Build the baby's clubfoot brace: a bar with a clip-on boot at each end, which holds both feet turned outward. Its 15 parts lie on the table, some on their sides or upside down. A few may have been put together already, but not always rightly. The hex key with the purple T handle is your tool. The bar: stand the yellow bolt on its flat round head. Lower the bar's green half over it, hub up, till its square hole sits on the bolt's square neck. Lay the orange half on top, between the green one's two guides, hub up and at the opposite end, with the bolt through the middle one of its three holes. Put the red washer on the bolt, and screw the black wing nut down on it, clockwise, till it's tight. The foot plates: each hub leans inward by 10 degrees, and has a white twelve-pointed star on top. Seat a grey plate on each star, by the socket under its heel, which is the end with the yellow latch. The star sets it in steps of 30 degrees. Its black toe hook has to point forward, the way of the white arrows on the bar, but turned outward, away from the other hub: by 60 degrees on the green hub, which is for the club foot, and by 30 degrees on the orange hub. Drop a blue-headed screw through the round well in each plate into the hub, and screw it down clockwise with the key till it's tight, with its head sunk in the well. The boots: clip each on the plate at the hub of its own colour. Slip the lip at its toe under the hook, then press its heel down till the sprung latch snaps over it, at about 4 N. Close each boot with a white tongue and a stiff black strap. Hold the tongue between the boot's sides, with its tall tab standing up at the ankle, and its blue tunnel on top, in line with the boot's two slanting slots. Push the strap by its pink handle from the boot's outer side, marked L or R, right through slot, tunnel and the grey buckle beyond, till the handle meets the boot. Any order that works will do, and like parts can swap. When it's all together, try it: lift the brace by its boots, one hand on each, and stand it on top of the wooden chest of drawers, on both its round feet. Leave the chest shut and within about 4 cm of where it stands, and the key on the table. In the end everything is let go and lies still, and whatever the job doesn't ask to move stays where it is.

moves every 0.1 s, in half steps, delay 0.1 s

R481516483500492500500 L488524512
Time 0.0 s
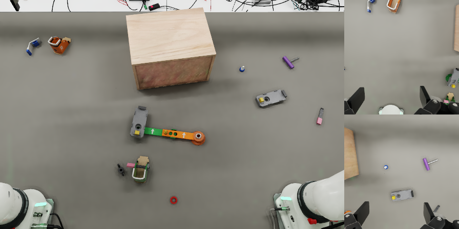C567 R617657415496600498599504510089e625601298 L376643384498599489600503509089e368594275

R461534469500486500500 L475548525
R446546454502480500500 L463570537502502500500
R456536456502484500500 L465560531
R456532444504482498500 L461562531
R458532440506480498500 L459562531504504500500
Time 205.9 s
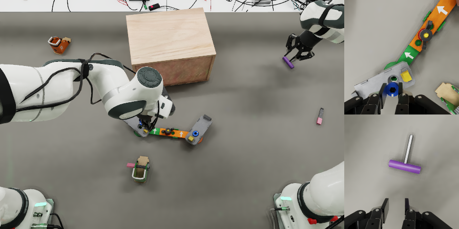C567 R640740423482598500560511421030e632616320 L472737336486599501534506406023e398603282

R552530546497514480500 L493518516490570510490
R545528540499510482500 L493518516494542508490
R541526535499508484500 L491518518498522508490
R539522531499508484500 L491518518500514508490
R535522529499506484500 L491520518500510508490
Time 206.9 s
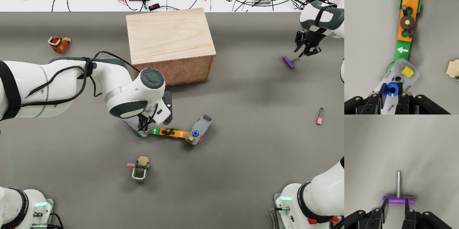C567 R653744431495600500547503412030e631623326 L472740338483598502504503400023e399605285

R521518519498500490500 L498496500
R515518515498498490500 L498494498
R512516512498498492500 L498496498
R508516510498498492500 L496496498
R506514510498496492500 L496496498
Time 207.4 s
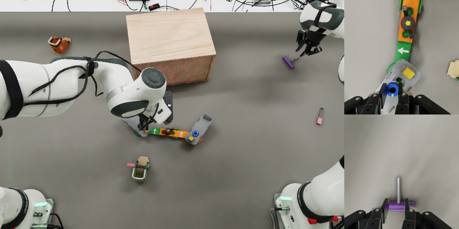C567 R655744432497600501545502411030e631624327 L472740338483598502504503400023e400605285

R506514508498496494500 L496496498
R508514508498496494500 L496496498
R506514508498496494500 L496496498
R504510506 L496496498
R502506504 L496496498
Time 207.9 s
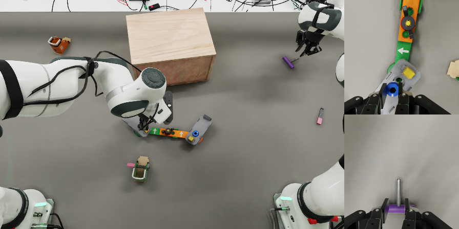C567 R655746433500600500547500412030e630625328 L472740338483598502504503400023e400605285

L496496498
L496496498
R502496498 L496498498
R500496496 L496500496
R498498496 L496500498
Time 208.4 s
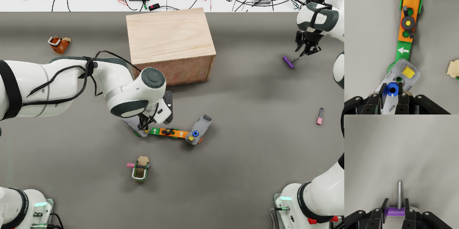C567 R656746434501600500547500412030e630626329 L472739338483598502504503400023e399605285

R498498496
R498498496
R498498496
R498498496
R498498496
R498498496 L500506498
R498498496 L500512494
R498498496 L498516490
R498498496 L500520490
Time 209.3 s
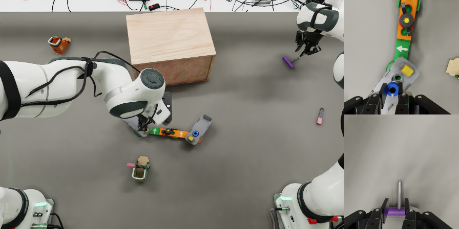C567 R656746434501600500547500412030e630626329 L470740337482598502504502400023e399605284

R498498496 L502520492
R498498496 L506518494
R498496498 L508516496
R498498498 L508516498
L510514498
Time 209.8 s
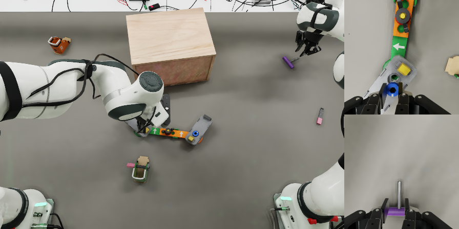C567 R656746434500600500547500412030e630626329 L469742336482598501503502400023e399605284

L510516500
L510516500
L510516502
L512516502
L512518502
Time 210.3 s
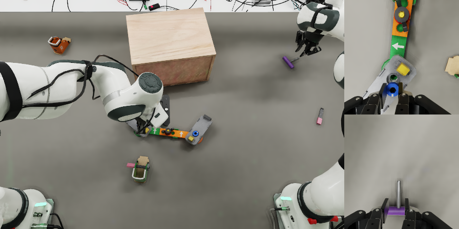C567 R655746433500600499547499412030e630626329 L469743336482598502503502400023e399605284

L512518502
L512520502
L512518502
L512518504
L512518504
L512518504
L510516502
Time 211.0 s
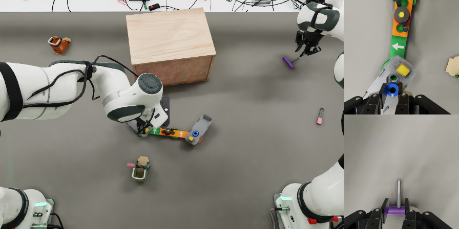C567 R655746433500600500547500412030e630626329 L469743336482598502504503400023e399605285

L508514502
L508510502
L508510502
L506510502
L506510502
L506510502
L506510502
L504504502
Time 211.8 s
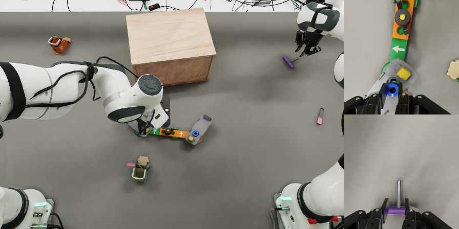C567 R655746433500600500547500412030e630626329 L470746336483599502504503400023e400606285

L502494504
L500490500
L500490500
L500488498
L498490498
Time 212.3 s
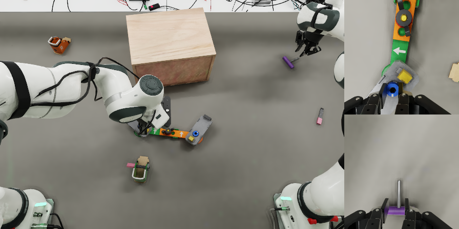C567 R655746433500600500547500412030e630626329 L471746336483599502504503400023e401607286

L496492498
L496492498
L496492498
L494494498
L494494498
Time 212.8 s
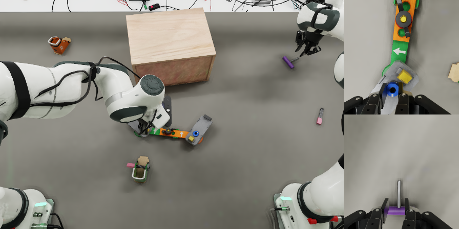C567 R655746433500600500547500412030e630626329 L471746336483598502504503400023e401606286

L494494498
L494494498
L494496498
L496498496
L496500496
L496502496
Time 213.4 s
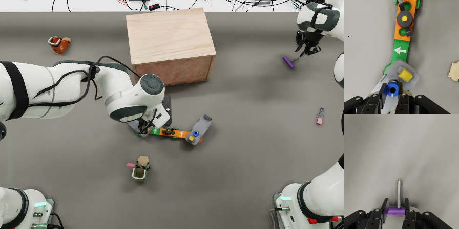C567 R655746433500600500547500412030e630626329 L471745336482598502504503400023e401606286

L496502496
L498502496
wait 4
L502506500
L500512500
L500518500
L500518500492530500490
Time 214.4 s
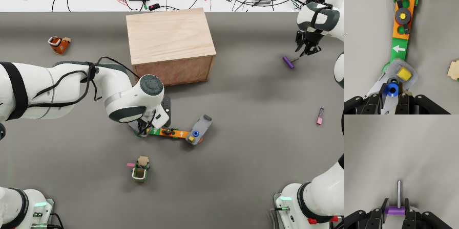C567 R655746433500600500547500412030e630626329 L470745336482598502504503400023e400606286

L500516500488562502490
L500516500482588501490
L498516502480600501490
L498516504480604501490
L498516506482606503490
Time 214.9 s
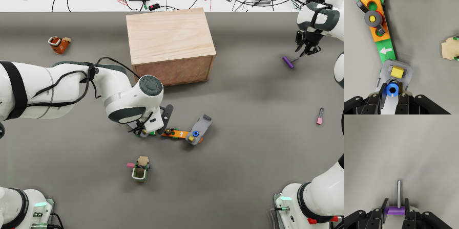C567 R655746433500600500547500412030e630626329 L470745335483598501456494410023e400606286

L498518506482608503490
L500518506482608503490
L500520508482608503490
L500520510480608503490
L500520510486576502490
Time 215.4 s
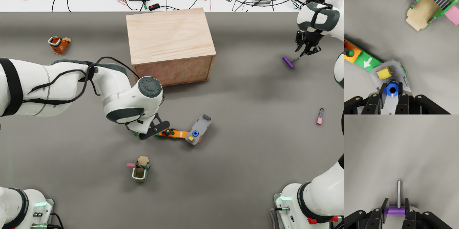C567 R655746433500600500547500412030e630626329 L469745334483598503410485460023e398606288

L502518510490544502490
L502518510494522502490
L502518508496512502490
L502518508498510502490
L502518508498508500490
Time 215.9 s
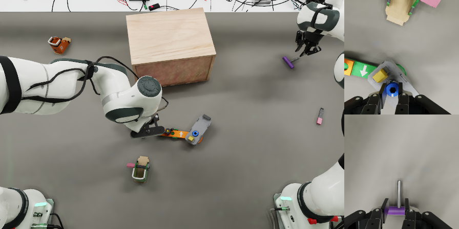C567 R655746433500600500547500412030e630626329 L469745335483598503404484476023e397606289

L504516508496506500490
L504516506
L504512506
L504512506
L504512506
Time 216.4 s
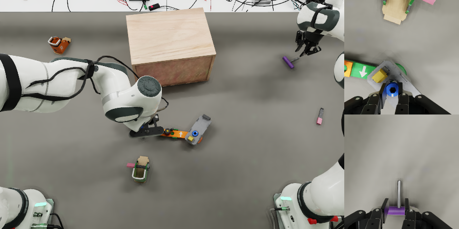C567 R655746433500600500547500412030e630626329 L469746335483598502404484479023e396607291

L504512506
L504512506
L504512506
L504512506
L504512506
L504512506
L504512506
L504506498
L504500492
L504502492
L502502492
L502504492506456500490
L502504492514412498490
L502504492520378499490
L502506492522364497490
L500506492522356497490
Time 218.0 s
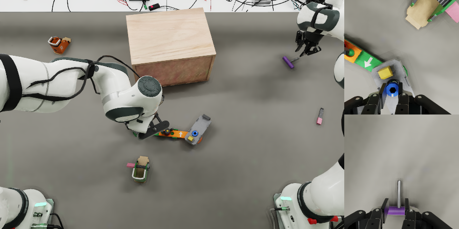C567 R655746433500600500547500412030e630626329 L469746335483598503426489434023e397607290

L498506490522354497490
L496506490508430498490
L494506490494508500490
L496504490484562499490
L500498494480588499490
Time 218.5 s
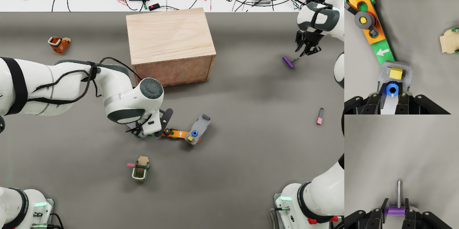C567 R655746433500600500547500412030e630626329 L469748335481598502451493413023e399607290

L504496494480600499490
L504496494480604499490
L504496494482608499490
L502498494482610499490
L502498494488576500490
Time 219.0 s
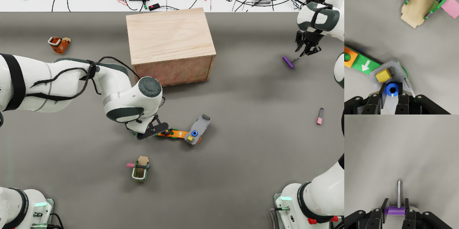C567 R655746433500600500547500412030e630626329 L469748335482598501407484468023e397607292

L504498494494542500490
L504498494498516500490
L504498494500508500490
L504498494
L504498494
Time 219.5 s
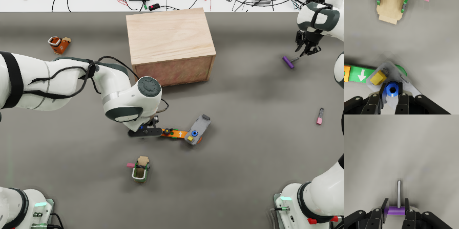C567 R655746433500600500547500412030e630626329 L468748335482598501403483485023e396608293

L504498494
L504498494
L504498496
L502498498
hold
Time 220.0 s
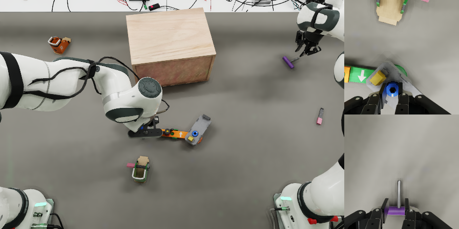C567 R655746433500600500547500412030e630627329 L469748334482598502403483486023e396608293

hold
R502516498
R502532498
R502544498
R502548500
R500542502
R498534502
R496524504
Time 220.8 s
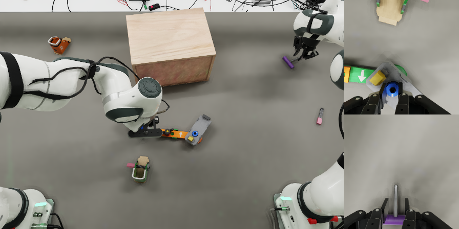C567 R657755432502600499548498412030e630629331 L469748334482598502403483486023e396608293

R496518506
R496516506502502504500
R496516506502502506500
R496518506502502506500
R494514506502502506500
